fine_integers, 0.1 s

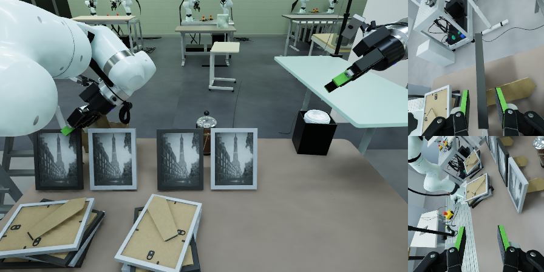R 504 -287 351, -23 84 -49, 76 -15 -63, 51. L 575 475 170, -36 75 -56, 86 2 -52, 42. Camera -68 47 565, 84 0 -54, 0 -100 0
50449,-28658,35123,-18212,-10380,-2993,5086,57527,47450,16960,-17036,-13565,-2554,4235

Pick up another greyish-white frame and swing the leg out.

50448,-28666,35132,-18212,-10384,-2999,5169,58080,45465,18604,-17004,-13828,-2565,4178
